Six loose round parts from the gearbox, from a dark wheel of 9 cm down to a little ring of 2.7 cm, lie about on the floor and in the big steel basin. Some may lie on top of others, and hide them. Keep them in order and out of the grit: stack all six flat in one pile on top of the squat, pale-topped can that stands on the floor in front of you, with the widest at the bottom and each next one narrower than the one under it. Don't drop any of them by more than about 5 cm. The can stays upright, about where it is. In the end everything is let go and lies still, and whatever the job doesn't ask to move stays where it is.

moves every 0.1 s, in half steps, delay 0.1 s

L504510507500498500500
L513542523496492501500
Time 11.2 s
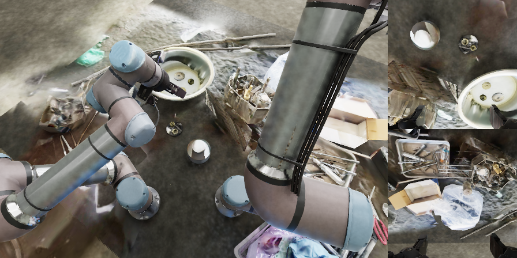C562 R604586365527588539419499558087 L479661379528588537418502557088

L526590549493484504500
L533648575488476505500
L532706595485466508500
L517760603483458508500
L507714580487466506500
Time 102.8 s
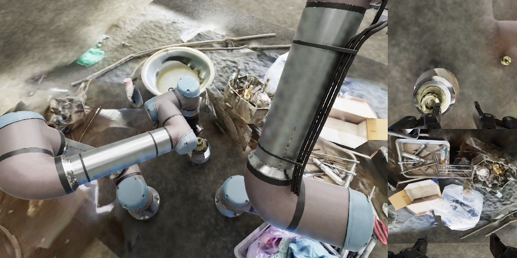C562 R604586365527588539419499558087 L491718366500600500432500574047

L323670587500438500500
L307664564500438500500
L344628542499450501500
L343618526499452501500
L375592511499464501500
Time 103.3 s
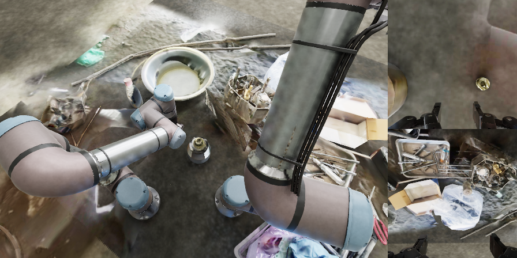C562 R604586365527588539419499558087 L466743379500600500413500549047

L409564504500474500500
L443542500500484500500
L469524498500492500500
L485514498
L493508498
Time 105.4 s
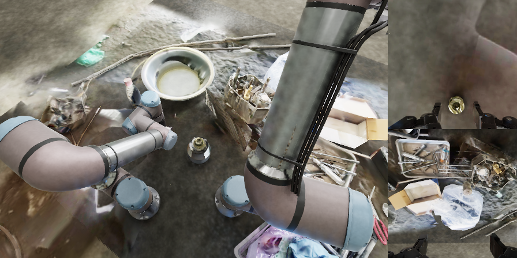C562 R604586365527588539419499558087 L452753380500600500407500537047

L500524503
L501522501
L501520501
L501518501
L501518501
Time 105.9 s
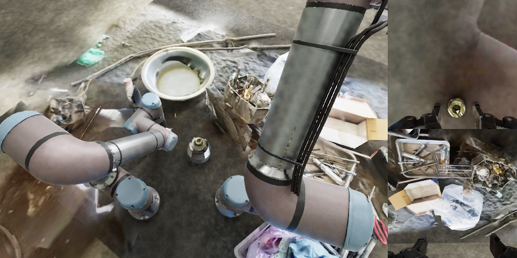C562 R604586365527588539419499558087 L452756380500600500407500537047

L500516500
L500514500
L500512500
L500508500500500500473
L501506501500500500473
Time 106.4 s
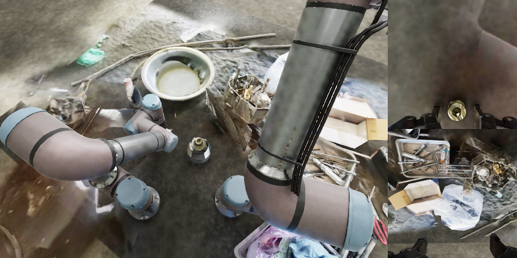C562 R604586365527588539419499558087 L452758380500600500407500537047

L501504501500500500473
hold
L501502501500500500485
L500500500500500500494
L500500500500500500494
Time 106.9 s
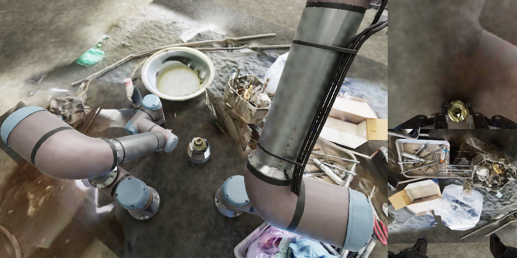C562 R604586365527588539419499558087 L452759380500600500407500537026

L500500500500500500494
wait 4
L500486500
L500472500
L516444494500508500490
L532420487500514500490
L561396472500526500490
L584380459500534500490
L603372450501538499490
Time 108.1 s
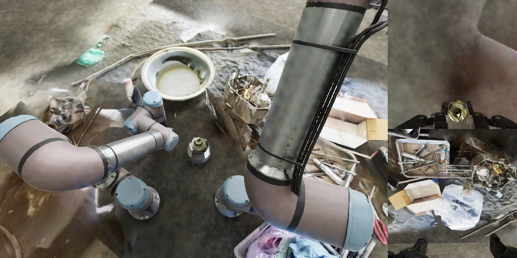C562 R604586365527588539419499558087 L456750379499600499409500542026

L615368442501542499490
L591398455501532499490
L596398451500534500490
L599396448500534500490
L610388443500538500490
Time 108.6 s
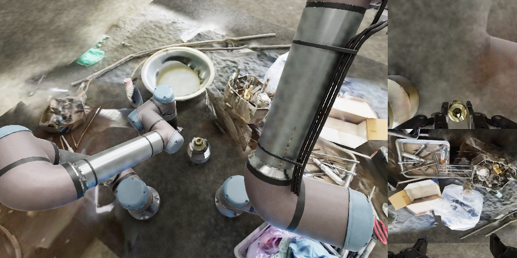C562 R604586365527588539419499558087 L471733371499600500419500558026

L622380438500542500490
L596406451500532500490
L586416455500528500490
L576426461500526500490
L555444472499518499490
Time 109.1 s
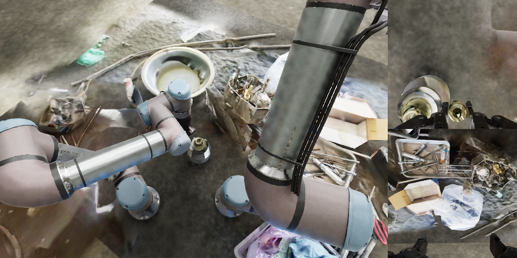C562 R604586365527588539419499558087 L486719364499600500431500572026

L539460481500512497490
L522476488500508497490
L513486494
L507492496
L504494499
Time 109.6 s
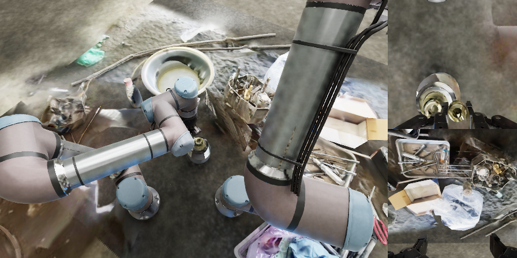C562 R604586365527588539419499558087 L491713361500600500435500576026

L503496497
L501496499
L501496499
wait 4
L523510490500506500490
L560536470500520500490
L578548461500528500490
L568546465500524500490
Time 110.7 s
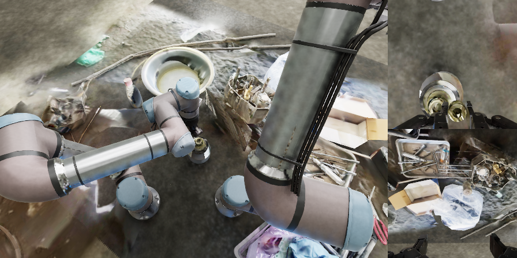C562 R604586365527588539419499558087 L494714360500600500438500578026

L547534474499518501490
L526522484500510503490
L512512492
L504508496
L501506499
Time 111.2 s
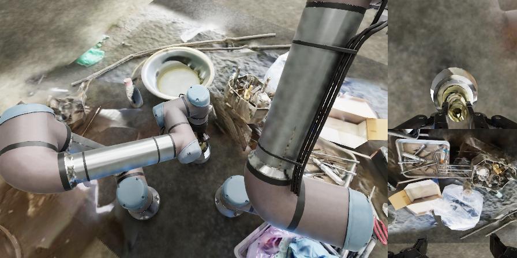C562 R604586365527588539419499558087 L502718356500600500445500584026

L500504500
L499504501
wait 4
L499508499
L500514500
L500518500
L500518500
L500518500
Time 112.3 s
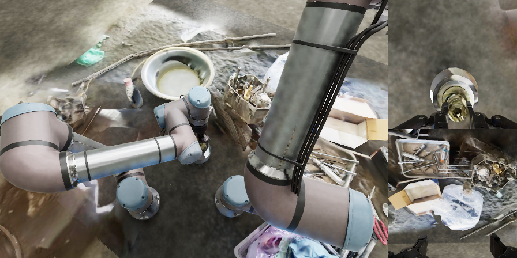C562 R604586365527588539419499558087 L502720356499600500446500584026

L500516500
L500510500499500499515
L500506500499500499515
L500504500499500499515
L500502500500500500515
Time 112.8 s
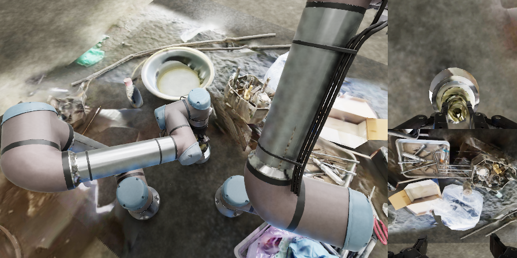C562 R604586365527588539419499558087 L502722356499600500445500584028

L500500500500500500510
hold
hold
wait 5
L501486499500500500540
L501472499501500499540
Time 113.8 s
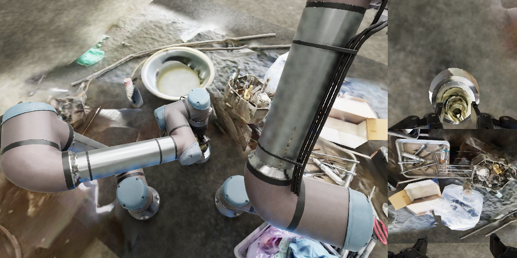C562 R604586365527588539419499558087 L501722356499600500445500584041

L501442499501500499540
L500418500501500499540
L500386500500500500535
L500362500500500500519
L500362500500500500507
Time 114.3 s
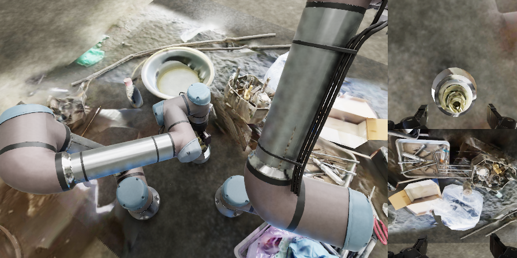C562 R604586365527588539419499558087 L502713356499600500445500584081

L500368500500500500507
L500404500
L500436500
L500464500
L500482500
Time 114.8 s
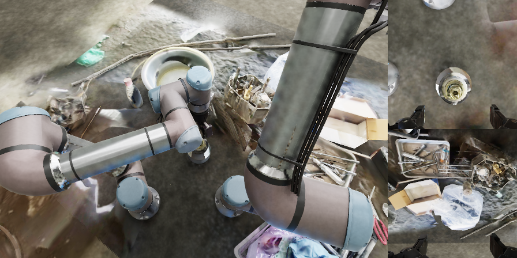C562 R604586365527588539419499558087 L502696356499600500445500584088

L500492500
hold
L500504500
L500508500
L500508500
